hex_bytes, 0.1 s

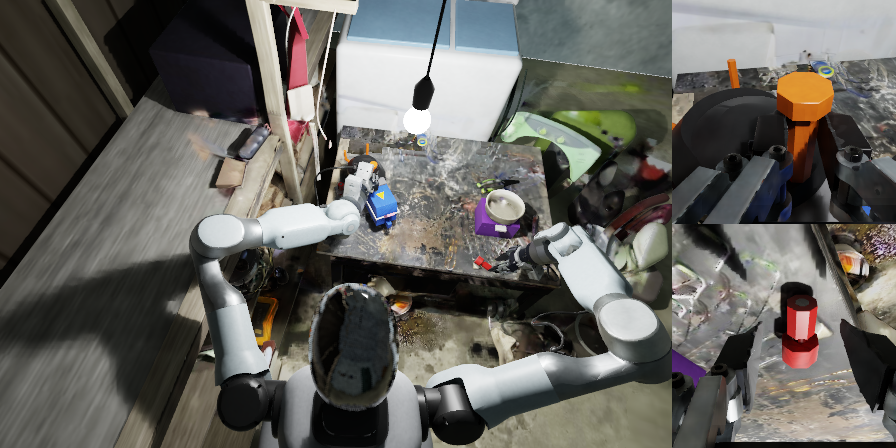R 511 1149 541, -30 92 24, -62 0 -78, 46. L 120 990 826, 37 32 87, 93 -3 -38, 16. Camera 1188, -1 85 52, 100 1 0

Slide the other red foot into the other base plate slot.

8087FF8748008008008A3800800800800800800FFF
